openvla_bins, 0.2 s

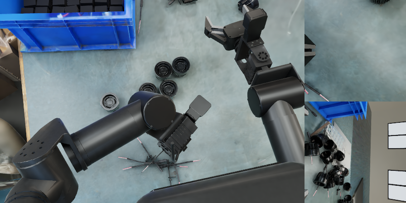R 203 -263 837, -31 -83 46, 95 -31 7, 107. L 59 125 898, -1 24 97, 76 63 -15, 5. Camera 955, 0 -24 -97

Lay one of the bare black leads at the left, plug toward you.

128 128 128 128 128 128 255 128 128 128 128 128 128 0
